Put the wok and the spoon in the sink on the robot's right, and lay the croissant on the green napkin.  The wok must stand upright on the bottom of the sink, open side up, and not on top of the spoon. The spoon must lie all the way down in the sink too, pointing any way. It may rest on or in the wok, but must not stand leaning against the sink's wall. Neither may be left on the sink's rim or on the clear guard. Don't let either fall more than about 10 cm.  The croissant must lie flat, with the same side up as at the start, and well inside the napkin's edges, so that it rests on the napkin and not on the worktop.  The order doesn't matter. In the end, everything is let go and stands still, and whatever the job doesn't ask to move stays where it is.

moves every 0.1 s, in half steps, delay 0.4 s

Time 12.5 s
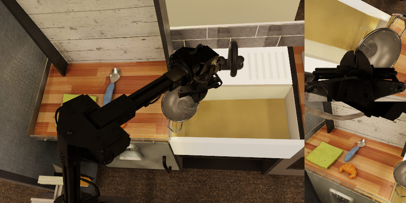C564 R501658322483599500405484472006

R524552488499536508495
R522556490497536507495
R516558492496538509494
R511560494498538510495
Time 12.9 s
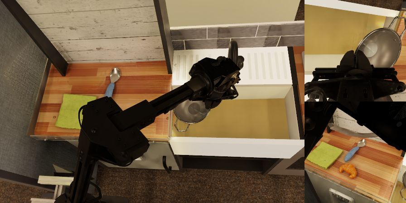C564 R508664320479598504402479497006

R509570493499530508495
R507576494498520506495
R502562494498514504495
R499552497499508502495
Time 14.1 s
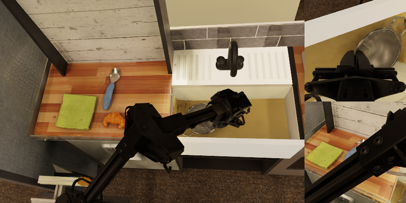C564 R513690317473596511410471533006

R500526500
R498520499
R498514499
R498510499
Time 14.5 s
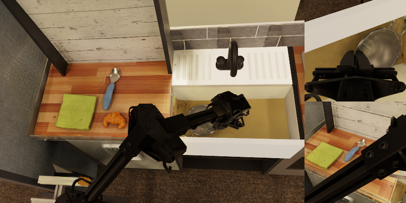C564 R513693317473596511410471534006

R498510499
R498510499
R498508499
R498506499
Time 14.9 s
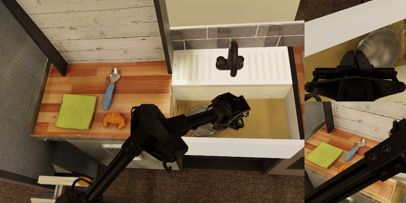C564 R513695317473596511411471534006

R500504500
R500504500
R498504499
hold
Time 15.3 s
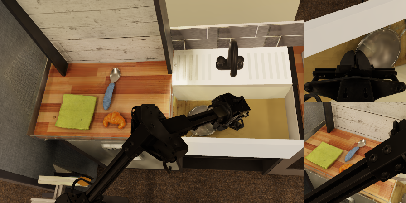C564 R513695317473596511411471535006

hold
R501502498500500500529
R500502500500500500529
R498500499499500502519
R502494501
R502496501
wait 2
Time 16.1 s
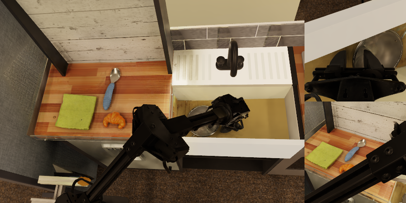C564 R513697317473596511411471535031

R506472496
R514446493
R500442496502490496500
R487442501506478490500
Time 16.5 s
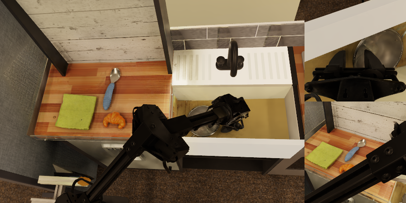C564 R513697317473596512411471535033

R469446502506470490500
R460452503505466489500
R457452510507464488500
R454452511507462488500
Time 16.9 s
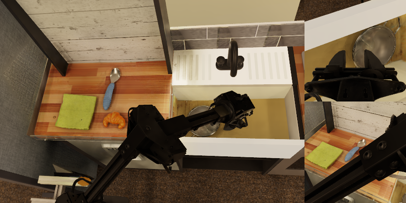C564 R514689316473596513410471531033

R456452508505464487500
R456450506505464489500
R456450508505462489500
R458452506505464487500
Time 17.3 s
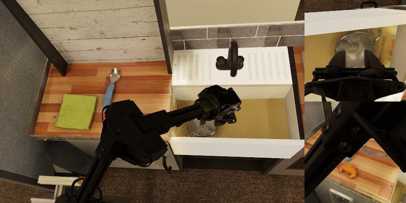C564 R506680315476596511404475509033

R454454507505464489500
R452456506505462489500
R446466504505462489500
R442474504505462489500
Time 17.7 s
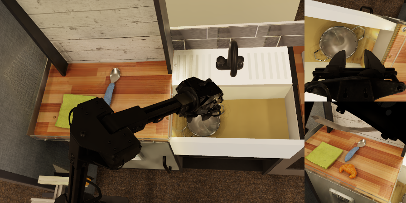C564 R498672316480598509403481484033

R439482505502462490500
R439486507502462490500
R438492504504462491500
R438494504504462491500
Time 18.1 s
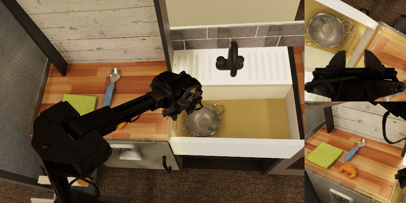C564 R488665316484598507409488460033

R438496504502462490500
R438496504502460490500
R438498504501460492500
R438498504501462492500
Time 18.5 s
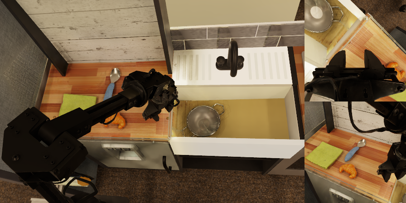C564 R477664317487599505420492441033

R437498506501460492500
R437500506501460492500
R461500505502474494500
R466500503502478496500
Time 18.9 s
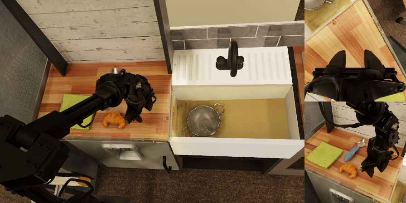C564 R465664317491600502437496422033

R464500502502476494500
R462500502502476494500
R473498502502482496500
R480500500502486496500
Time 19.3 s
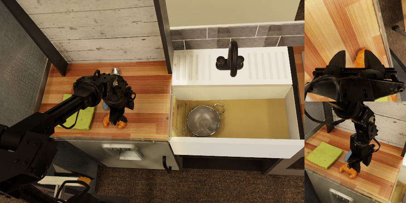C564 R454665318495600500457498410033

R482502501502486496500
R482504501501488498500
R484504502501488498500
R485506500499488497500
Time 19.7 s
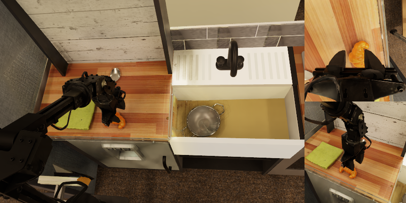C564 R449665318497600500468499405033

R483506499499488497500
R485506500501490498500
R492506499501494498500
R496504498
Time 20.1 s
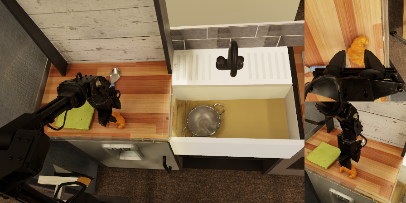C564 R446666319498600500473500404033

R496504498
R496504498
R497504497
hold
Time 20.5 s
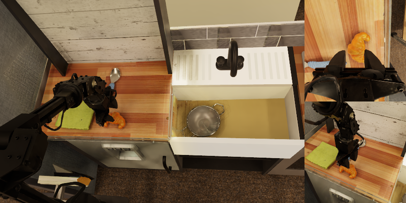C564 R444666319499600501478501403033

hold
hold
hold
hold
R500512496500500500523
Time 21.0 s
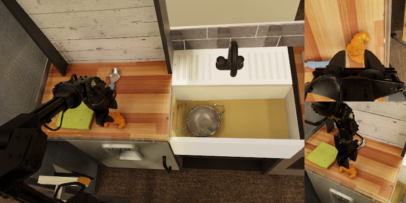C564 R444666319499600501479501402033

R500524494500500500523
R501520492498498499511
R502516496
R500516500
R501518498
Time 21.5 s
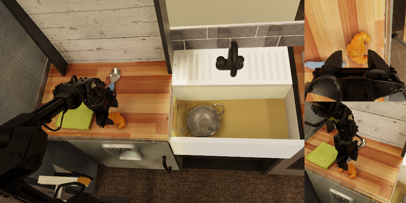C564 R444668319499600502479502402049

R499516497
R501514498
R501514498
R501512498
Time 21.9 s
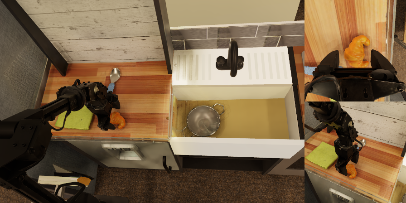C564 R444671318500600501480501402055

R501506498
hold
hold
hold
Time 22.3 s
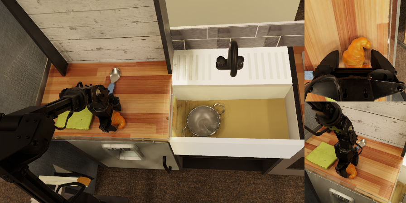C564 R444674318500600501480501402055

R500502500500502500460
R500502500500502500460
R500500500500500500468
R500500500500500500477
R500502500500500500478
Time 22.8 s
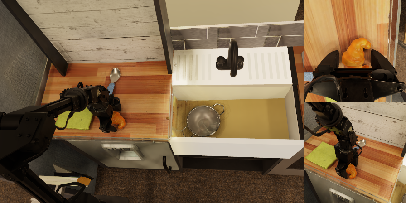C564 R444675318500600501481501402048

R500502500500500500478
R497482501
R494464500
R490442502
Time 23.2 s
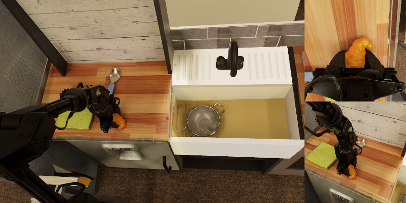C564 R444675318500600501481501402031

R489428506
R493452506
R497476507
R497490503
R497490503
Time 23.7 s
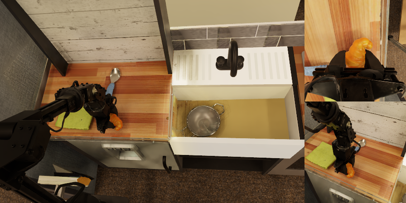C564 R443670316500600497482498402031

R498490504
R498490504
R499492502
R499496502
hold
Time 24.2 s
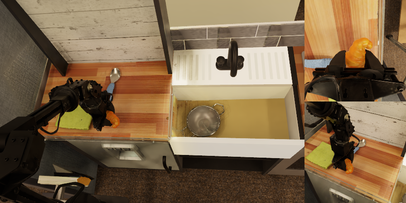C564 R442666316500600499482499402031

hold
hold
hold
R472498510
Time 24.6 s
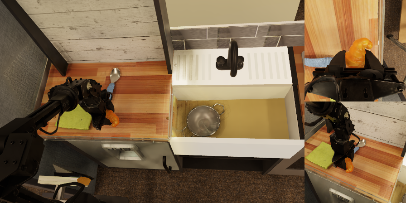C564 R442665317500600499482499402031

R444496520
R445498518
R446502516
R438508518
R431508519
R439516516
R453522513
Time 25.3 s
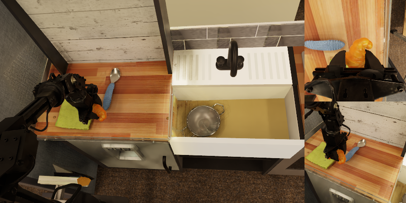C564 R433663321500600502480502402031

R464522509
R476518505
R486522503
R492526503
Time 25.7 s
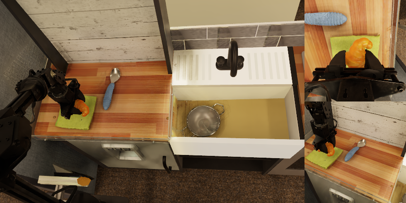C564 R421664325500600502481502402031

R496526500
R495524502
R495522502
R495522502
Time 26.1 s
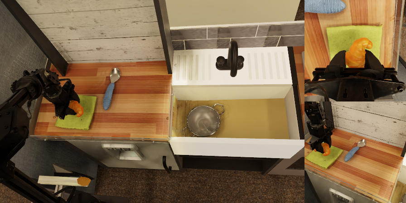C564 R417666325500600500481500402031

R495522502
R497518503
R497514501
R499508502
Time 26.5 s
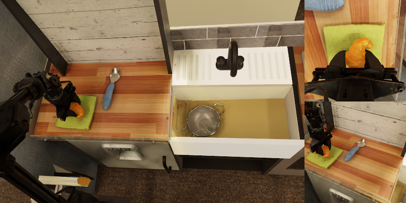C564 R416670326500600499481499402031

R499506502
R499508502
R499508502
R499504502
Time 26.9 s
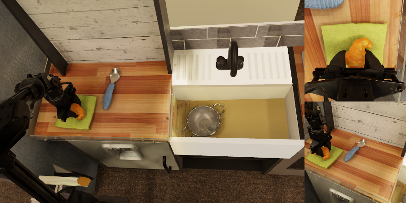C564 R415671326500600499481499402031

hold
hold
hold
hold
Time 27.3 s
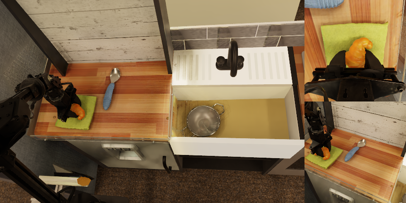C564 R415672326500600499481499402031

hold
R500502500500502500514
R501502498500500500513
R501500498500500500510
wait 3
